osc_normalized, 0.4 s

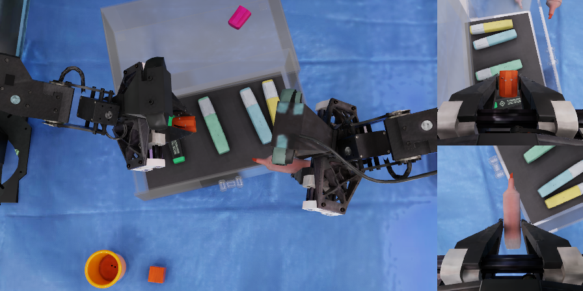R -40 -99 136, 3 40 -92, 98 -17 -4, 24. L 27 78 129, 9 -69 -72, -100 -9 -4, 25. Camera -166 1 782, 23 3 -97, 1 -100 -3

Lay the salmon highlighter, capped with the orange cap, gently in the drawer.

[0.125, 0.127, -0.006, 0.010, -0.038, 0.112, 1.00, -0.111, 0.019, 0.007, 0.009, 0.011, -0.080, 1.00]
